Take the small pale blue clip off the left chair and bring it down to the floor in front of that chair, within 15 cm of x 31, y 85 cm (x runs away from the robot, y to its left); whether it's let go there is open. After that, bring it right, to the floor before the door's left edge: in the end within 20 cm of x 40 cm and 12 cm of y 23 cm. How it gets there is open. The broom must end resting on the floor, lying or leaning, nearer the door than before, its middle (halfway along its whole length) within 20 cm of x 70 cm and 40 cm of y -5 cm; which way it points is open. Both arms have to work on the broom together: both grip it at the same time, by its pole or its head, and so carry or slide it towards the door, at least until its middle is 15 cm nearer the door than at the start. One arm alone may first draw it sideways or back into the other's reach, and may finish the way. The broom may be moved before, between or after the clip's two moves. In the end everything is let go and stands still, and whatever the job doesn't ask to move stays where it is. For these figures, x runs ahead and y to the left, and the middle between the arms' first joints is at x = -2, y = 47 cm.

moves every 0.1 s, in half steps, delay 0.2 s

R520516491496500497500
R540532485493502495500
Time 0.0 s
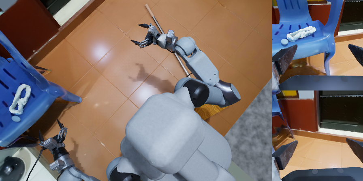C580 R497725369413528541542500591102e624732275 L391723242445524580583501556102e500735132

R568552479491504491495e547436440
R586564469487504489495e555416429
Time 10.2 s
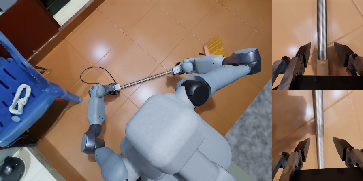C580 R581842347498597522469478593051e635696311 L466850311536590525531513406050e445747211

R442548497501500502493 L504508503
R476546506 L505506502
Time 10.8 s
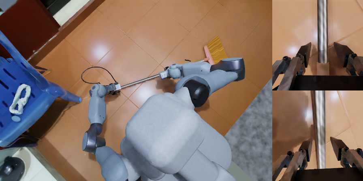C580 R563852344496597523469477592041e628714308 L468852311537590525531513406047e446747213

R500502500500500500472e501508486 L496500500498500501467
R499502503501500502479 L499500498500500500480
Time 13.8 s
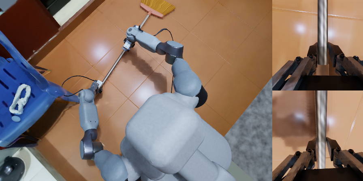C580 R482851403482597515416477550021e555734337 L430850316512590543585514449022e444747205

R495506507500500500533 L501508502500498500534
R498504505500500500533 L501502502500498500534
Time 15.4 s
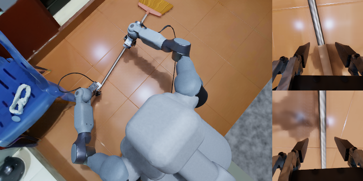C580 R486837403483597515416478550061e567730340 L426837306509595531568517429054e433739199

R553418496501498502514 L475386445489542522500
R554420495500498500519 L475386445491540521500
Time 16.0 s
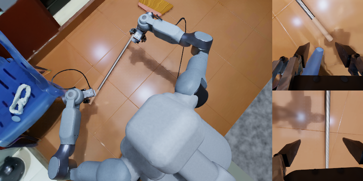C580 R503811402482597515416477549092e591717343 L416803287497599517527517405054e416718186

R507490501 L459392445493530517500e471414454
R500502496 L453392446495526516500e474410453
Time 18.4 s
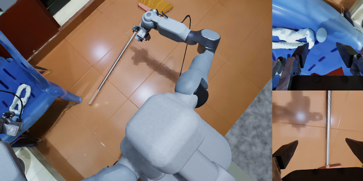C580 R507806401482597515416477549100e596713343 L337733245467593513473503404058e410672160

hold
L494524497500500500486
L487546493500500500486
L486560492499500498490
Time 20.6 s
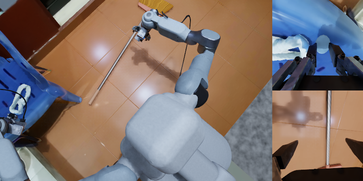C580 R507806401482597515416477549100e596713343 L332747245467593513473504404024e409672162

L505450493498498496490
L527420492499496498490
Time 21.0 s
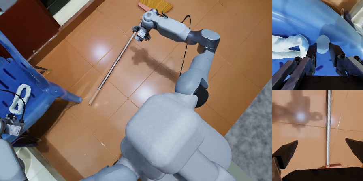C580 R507806401482597515416477549100e596713343 L335742243469594511474502403024e409670161

L617468498
L627512499500502500490e524494453
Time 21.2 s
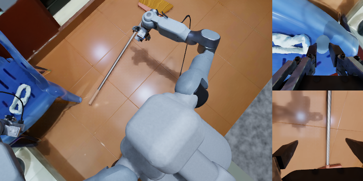C580 R507806401482597515416477549100e596713343 L342734241470595510477503403024e411668158

L622536498499500498490e524498460
L601572493501488493490
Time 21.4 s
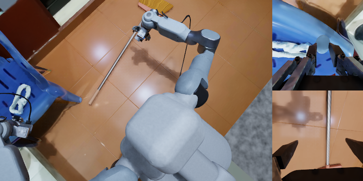C580 R507806401482597515416477549100e596713343 L354733241470595509479503402024e413668153

L581594495502478492490
L561616490502468487490
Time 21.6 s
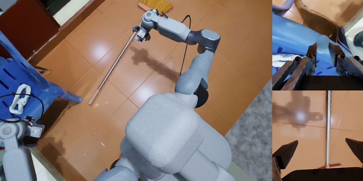C580 R507806401482597515416477549100e596713343 L365738240471595509481503402024e415668149

L548624492505462484490
L537626489505458484490
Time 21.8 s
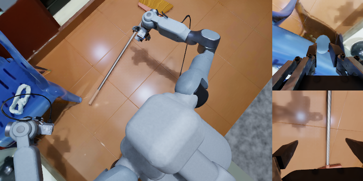C580 R507806401482597515416477549100e596713343 L373748239473596507492505400024e416670149

L533626489503458485490
L530626488503460485490
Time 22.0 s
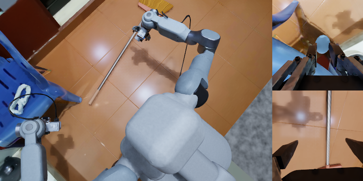C580 R507806401482597515416477549100e596713343 L377761239478597506508508401024e415672150

L528626489504460486490
L529626486504460486490
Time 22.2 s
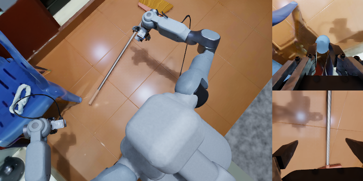C580 R507806401482597515416477549100e596713343 L381774238483598505523509403024e414674152

L532626487504462486490e497558515
L530626484505460488490e502564512
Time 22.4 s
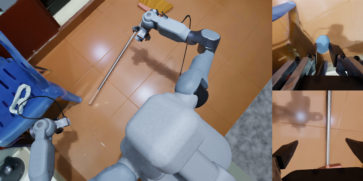C580 R507806401482597515416477549100e596713343 L384788238487599505538509408024e412678155

L533626489507460487490
L534624486507462487490
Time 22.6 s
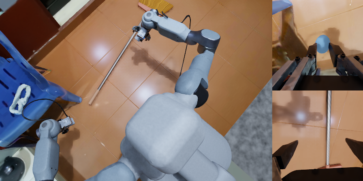C580 R507806401482597515416477549100e596713343 L388801236491599505551509414024e412684156

L531622486507462487490
L531622481505462488490
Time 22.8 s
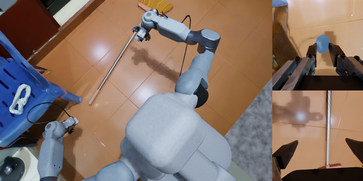C580 R507806401482597515416477549100e596713343 L392814236495600507563509423024e412690158

L530624484505462488490
L528610485504470491490e524574510
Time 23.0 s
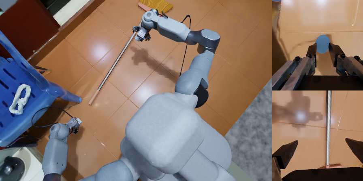C580 R507806401482597515416477549100e596713343 L396826235499600510574507433024e413696160

L522594486503478494490e526568506
L515564494503488496490
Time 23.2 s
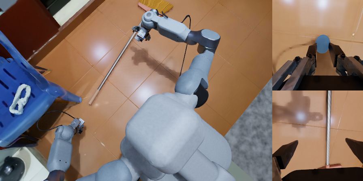C580 R507806401482597515416477549100e596713343 L400839233502599511582505443024e414702162

L507544496
L499526503
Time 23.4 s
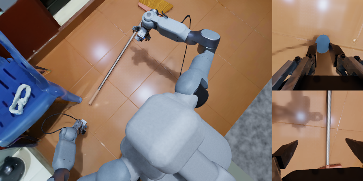C580 R507806401482597515416477549100e596713343 L403848232504599512585503448024e417709162

L499518503
L499510498
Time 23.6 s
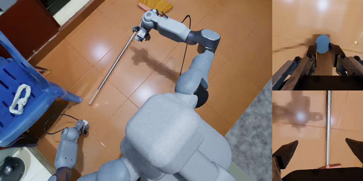C580 R507806401482597515416477549100e596713343 L404851232504599513586503449024e417711164

L497506495
L497504495
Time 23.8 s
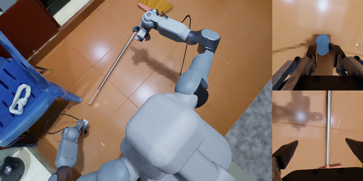C580 R507806401482597515416477549100e596713343 L404852232504599513586504449024e418712164

L497504495
L496504493
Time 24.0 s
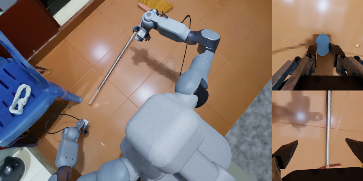C580 R507806401482597515416477549100e596713343 L404853232504599513586504449023e418712164

L496504493
L497504495
L497504495
L496504493
L496504493
L496502493
L496502493
L497504495
L505478504501500502490
L512452514504498503490
L529420546509496500490
L543400570511496499490
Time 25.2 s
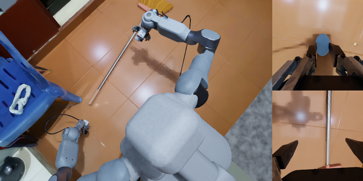C580 R507806401482597515416477549100e596713343 L405850231503599513586504449023e418711163

L560412595513498500490
L574434608513498500490
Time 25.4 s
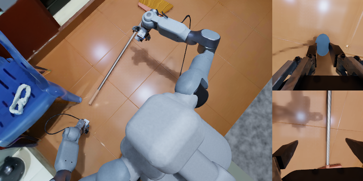C580 R507806401482597515416477549100e596713343 L408842235503599515587505451023e417708160

L588462612511498499490
L590482615511498499490
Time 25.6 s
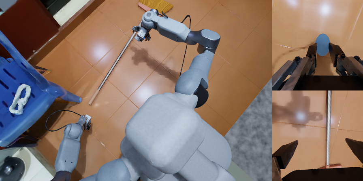C580 R507806401482597515416477549100e596713343 L415835244502598519588507453023e417707160

L591494612512496498490e486526576
L586496608511496499490e468496604
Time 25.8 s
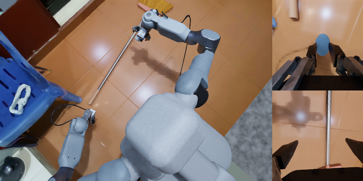C580 R507806401482597515416477549100e596713343 L423832255502598522588508454023e417710164

L579496603507500501490
L576494607508500502490
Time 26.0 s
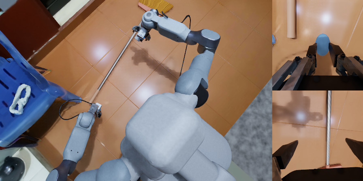C580 R507806401482597515416477549100e596713343 L434832267503596526590509457023e415713172

L575496605510498501490
L577498604510498501490
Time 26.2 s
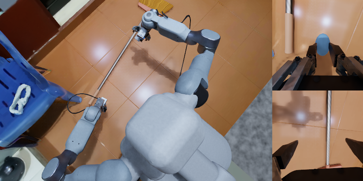C580 R507806401482597515416477549100e596713343 L443832278503596529590510458023e413713184

L580498605509496500490e521524605
L581498606509496500490e529526605
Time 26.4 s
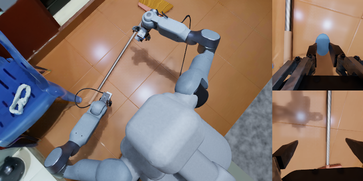C580 R507806401482597515416477549100e596713343 L452831289503594533591511459023e414715195

L575498609510496501490
L577502608509494500490
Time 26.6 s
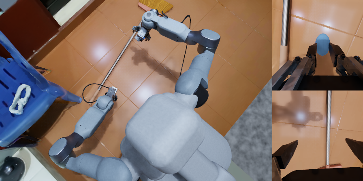C580 R507806401482597515416477549100e596713343 L461831299503594535591512461023e416718206

L578528601508494498490
L570550599509494500490e573538588
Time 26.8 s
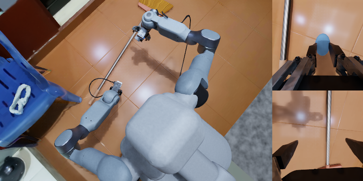C580 R507806401482597515416477549100e596713343 L469831310502592538592513462023e421722215

L548574572507494501490e569534572
L528584551507496501490
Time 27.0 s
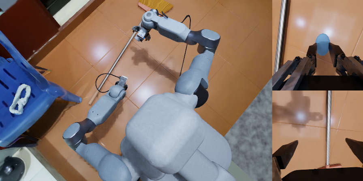C580 R507806401482597515416477549100e596713343 L479835321503591542592513464023e428727223

L506574524503494501490
L500554513
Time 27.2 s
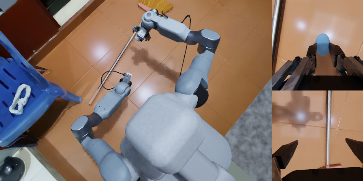C580 R507806401482597515416477549100e596713343 L485842328503589545593514466023e435731231

L500530513503498501490
L499518510
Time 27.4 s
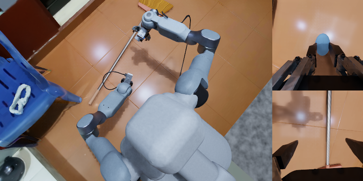C580 R507806401482597515416477549100e596713343 L486849330502589545593515467023e440734233

L496514502500498500532
L495510496498498501532
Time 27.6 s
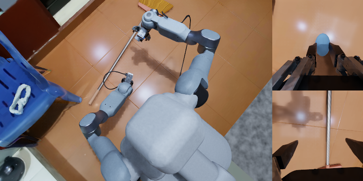C580 R507806401482597515416477549100e596713343 L486851331502588547593515468024e443735234

L495506496500498500527
L497498504500500500509
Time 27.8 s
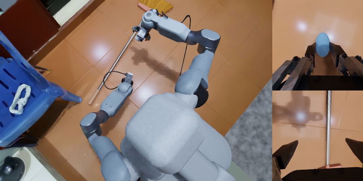C580 R507806401482597515416477549100e596713343 L486852331501589546594515468036e443735234

L497498504
L497498504
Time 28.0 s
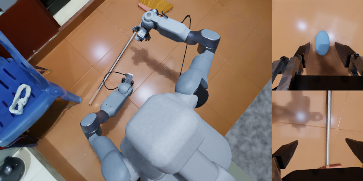C580 R507806401482597515416477549100e596713343 L486853331501589546594515468053e444735234

L496498505
L497498504
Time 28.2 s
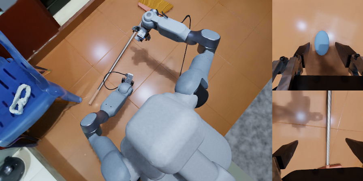C580 R507806401482597515416477549100e596713343 L486853331501589546594515468054e444735234

hold
hold
L499476494
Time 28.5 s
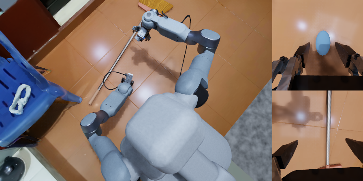C580 R507806401482597515416477549100e596713343 L486853331501589546594515468054e444735234

L497454486
L491422475502500499524
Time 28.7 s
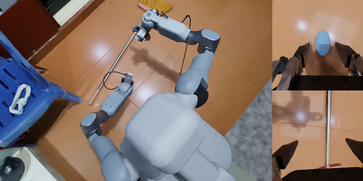C580 R507806401482597515416477549100e596713343 L486852331501589546594515468054e443735234

L489402467502500499524
L484394466502502499540
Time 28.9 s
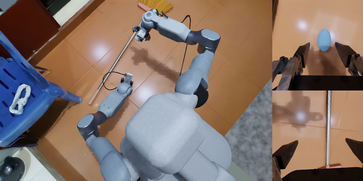C580 R507806401482597515416477549100e596713343 L484847328501589546594516468058e439733231

L479394466504502498529
L478416471504502498518e440438478
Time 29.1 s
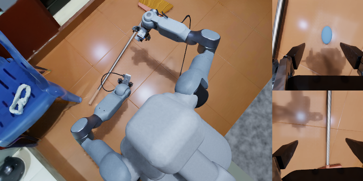C580 R507806401482597515416477549100e596713343 L482837324500589545594516469079e432730226

L483436477502502499505e452438496
L490466490
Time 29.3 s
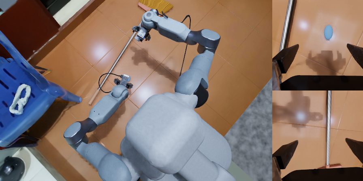C580 R507806401482597515416477549100e596713343 L479827321501589546594515469099e426725222

L497490495
L502502495
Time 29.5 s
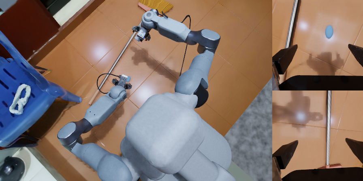C580 R507806401482597515416477549100e596713343 L477822320501588547594516469101e422720222

L500502496
hold
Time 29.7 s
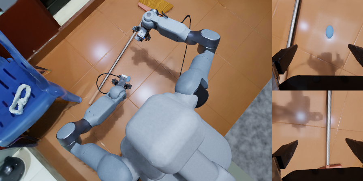C580 R507806401482597515416477549100e596713343 L477821319501588547594516468101e421719222

hold
hold
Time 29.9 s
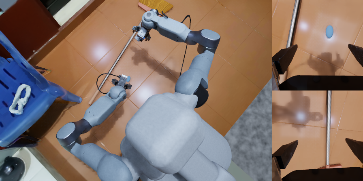C580 R507806401482597515416477549100e596713343 L477821319501588547594516468101e421719222

hold
hold
